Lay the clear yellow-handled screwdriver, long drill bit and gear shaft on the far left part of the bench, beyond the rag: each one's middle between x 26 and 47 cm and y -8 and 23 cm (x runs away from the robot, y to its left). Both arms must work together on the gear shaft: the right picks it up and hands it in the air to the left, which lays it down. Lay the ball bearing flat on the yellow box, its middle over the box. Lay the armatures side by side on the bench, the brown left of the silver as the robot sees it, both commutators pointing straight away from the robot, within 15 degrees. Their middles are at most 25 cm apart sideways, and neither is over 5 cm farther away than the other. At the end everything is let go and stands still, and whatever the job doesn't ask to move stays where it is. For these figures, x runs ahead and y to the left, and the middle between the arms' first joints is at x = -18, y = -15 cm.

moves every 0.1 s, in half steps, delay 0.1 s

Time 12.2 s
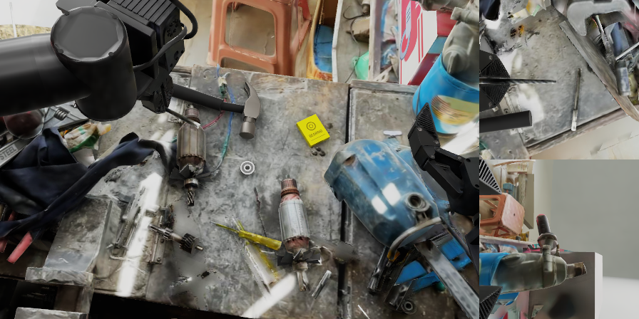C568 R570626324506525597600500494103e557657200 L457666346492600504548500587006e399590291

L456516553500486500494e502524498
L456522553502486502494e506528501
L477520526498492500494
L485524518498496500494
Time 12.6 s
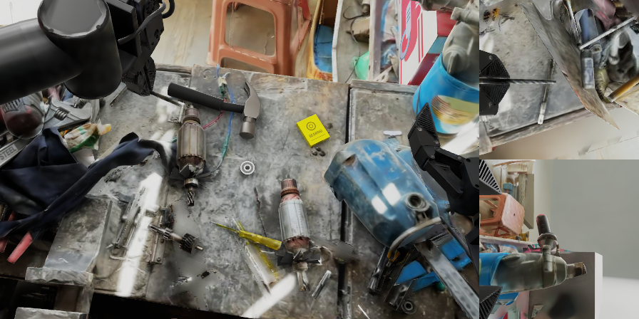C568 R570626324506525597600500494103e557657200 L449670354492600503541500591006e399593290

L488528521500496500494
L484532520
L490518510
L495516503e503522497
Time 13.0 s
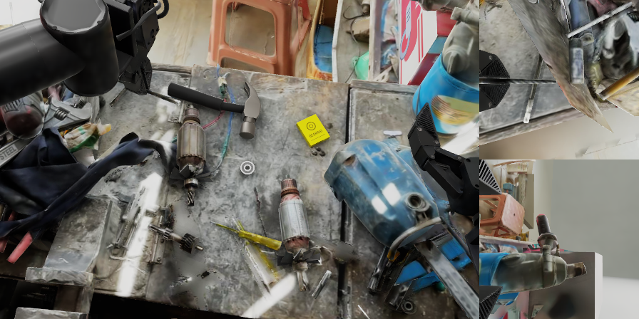C568 R570626324506525597600500494103e557657200 L447675358493600503539500592006e401596291

L498520502e505526497
L500524498
L500518500500498502494
L499510504
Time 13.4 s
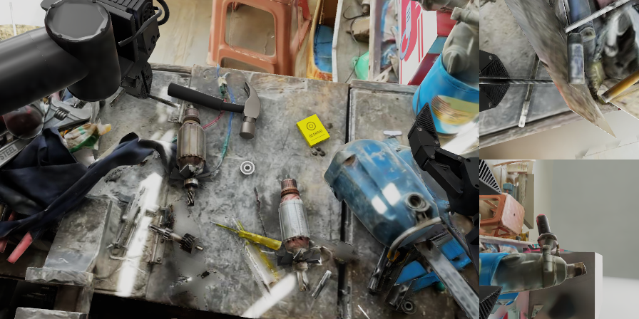C568 R570626324506525597600500494103e557657200 L447679358492600503539500592006e401599290

L500510502
L498514500
L498518498
L497516497
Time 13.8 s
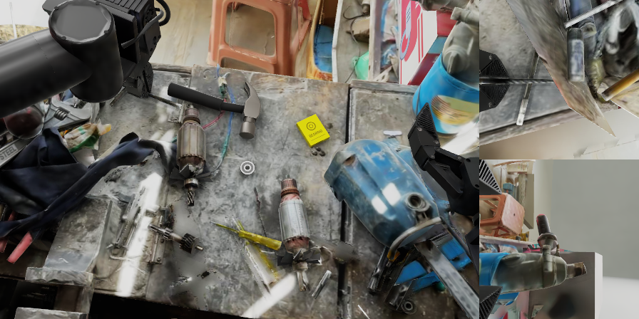C568 R570626324506525597600500494103e557657200 L447681359492600504538499592007e402600290

L497512497498500500516
L497510497498500500516e501514496
L497508495498500502513
L502500500500500502505
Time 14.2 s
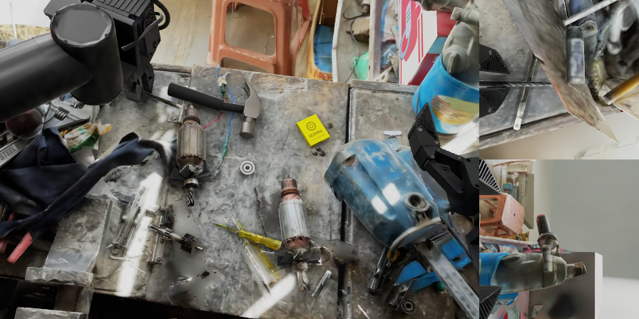C568 R570626324506525597600500494103e557657200 L447682358492600503538500592020e402601290

hold
hold
L498496502
hold
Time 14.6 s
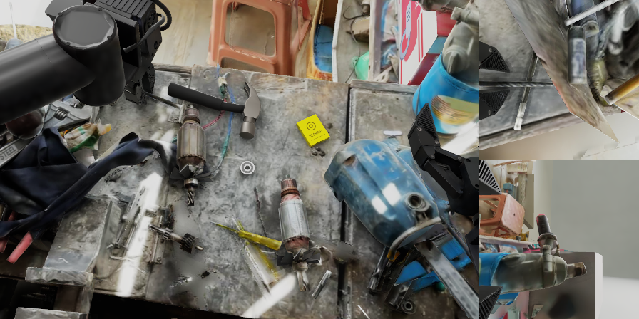C568 R570626324506525597600500494103e557657200 L447682358491600503538501592021e402601290

hold
hold
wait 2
R496498501e504500501
R485490505502496498500e513498501
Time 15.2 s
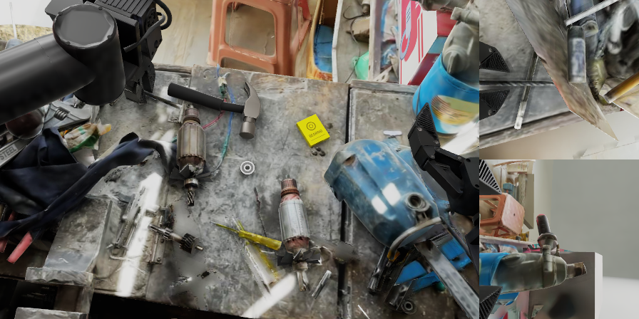C568 R569626324506525597600501494103e558656200 L447682358491600503538500592021e402601290

R470480513505490495500e526496505
R452470517509486494500e540492506
R438470516508482492500e551488507
R427470514507480492500e562484511
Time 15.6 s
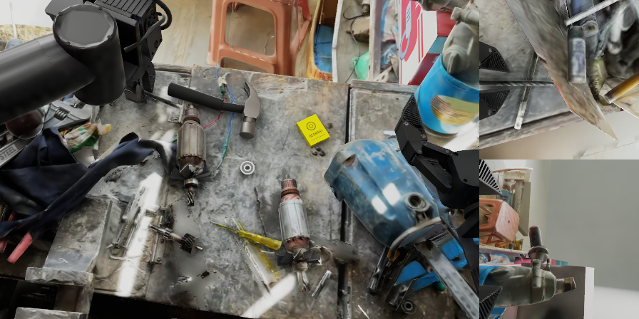C568 R560621326497520598600497503103e565655201 L447682358491600503538500592021e402601290

R420474509505478493500e569478516
R421478503505478493500e575472514
R421488495501478496500e576466512
R426502488495480497500e579460513
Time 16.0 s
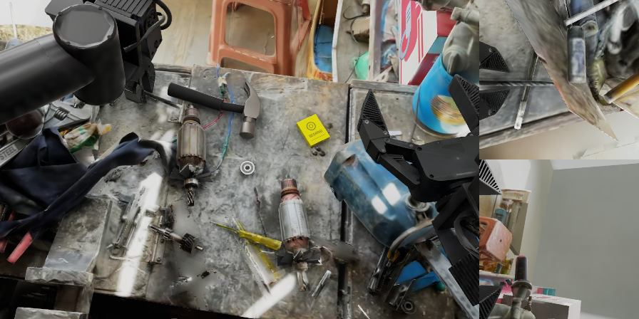C568 R543616327482518597598494519103e579650203 L447682358491600503538500592021e402601290

R436514481491482498500e579454513
R448524477487486499500e576448510
R461534474483490498500e572446509
R476540473481494498500e565444508
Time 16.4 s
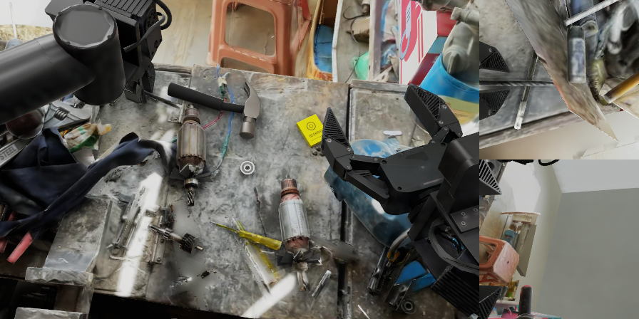C568 R531621322472527592595497530103e593640205 L447682358491600503538500592021e402601290

R490546472477498499500e561442505
R502550471475500497500e554444503
R512546473477502497500e545448500
R517540476481504496500e536454498
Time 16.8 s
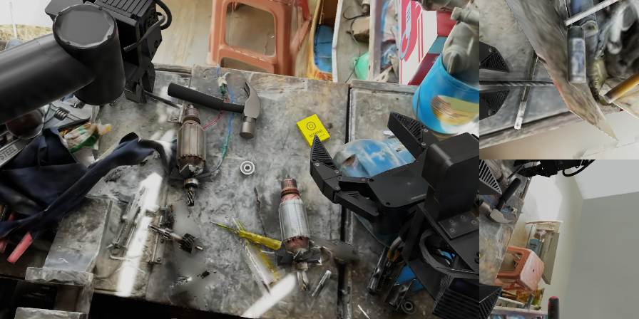C568 R530630315472542586595502530103e604630206 L447682358491600503538500592021e402601290

R518536480483506496500e529462500
R517526484487506497500e521470502
R510516492491504498500e512482499
R505508497e504492501
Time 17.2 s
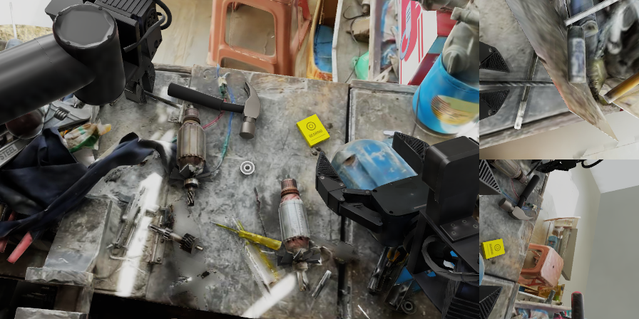C568 R533636312476550583596503527103e608624206 L447682358491600503538500592021e402601290

hold
hold
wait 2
R477508491495492497500 L505474497499504496500
R455516481489482494500 L511446495499508494500
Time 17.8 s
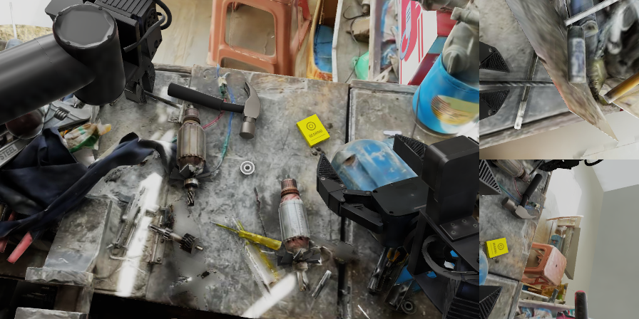C568 R532637311475552581596502528103e608623209 L448681357492600502540501592021e402601290

R442516480486478493491 L525436492499518488500
R445514483488480492491 L540446487498528482500
R441514484488478492492 L543462482496532480506
R441516482486478491500 L545470482496532480506
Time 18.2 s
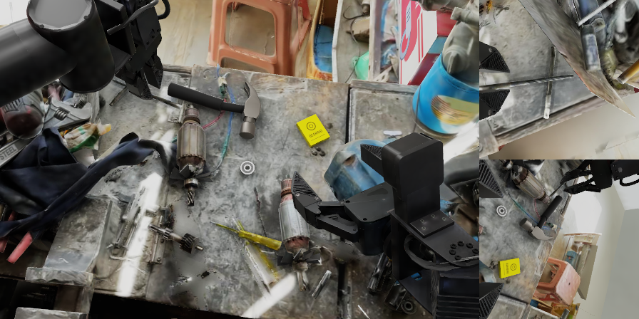C568 R521641306466562570591501542095e606624219 L455671354503600500556498583022e399598289

R443516482486478491489 L549472481498532482505
R441516482486478491490 L551470481502532483500e495510495
R443518482486478491492 L555466480505534485500e499512496
R442518480486476491500 L558470475503534485500
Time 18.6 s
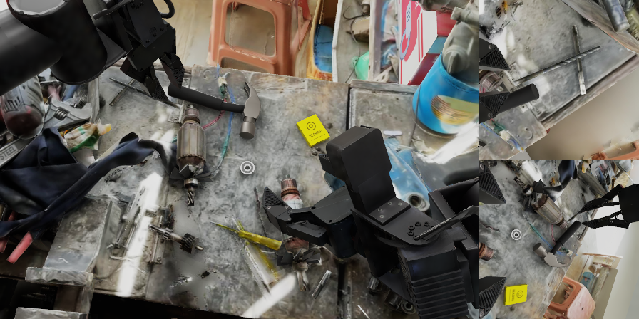C568 R510646301461572557583501555085e601623233 L466665350515599498573490567027e397598288

R444520479485476489489 L560470473506532489508
R444522479485474487489 L560466475510530490508
R442524480485474489491 L558464473512534491506
R445524481485476489500 L552464474512536491500
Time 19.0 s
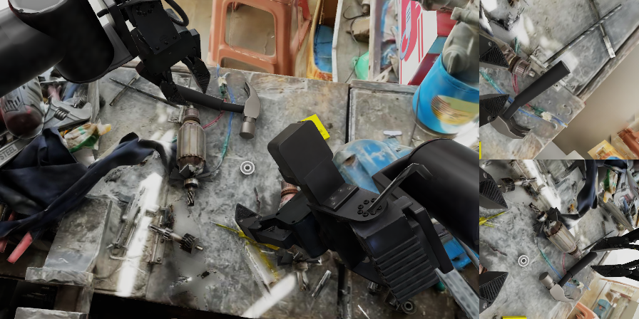C568 R499650297458581541572502569075e593620247 L477659345521598499586482548034e398598289

R444524479485478489489e460468562 L545468472513538493500
R444524479485478489490e458464560 L537470471515536495500
R446524479485476489492 L530472471516536497500
R446526479486476491500 L524474470516536497500
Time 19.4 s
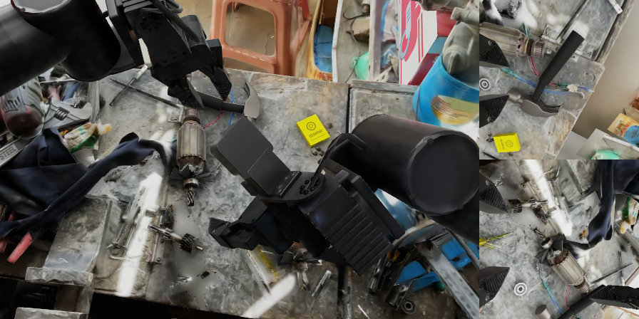C568 R488656292459588525561506579065e584615258 L485654338525597502594475521035e398597289

R449524481488480492500 L519478473514534497500
R455520483488484492500e457470538 L513484477512528497500
R464516485490486494500e468464534 L509486484510522498500
R483508498497492497500 L504490491506512499500
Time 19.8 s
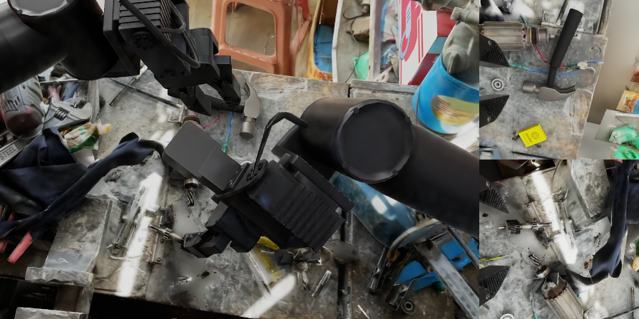C568 R479660288461591512551510585065e576611265 L488651333527596504596473499035e398596289

R485508495497494497485 L503492493506508499511
R484510493495492497485 L504492491506510499511
R481508490495492497489e485470518 L504492491506512499509e496480501
R485506495495494497500e493464516 L503492493504510499500e496476501
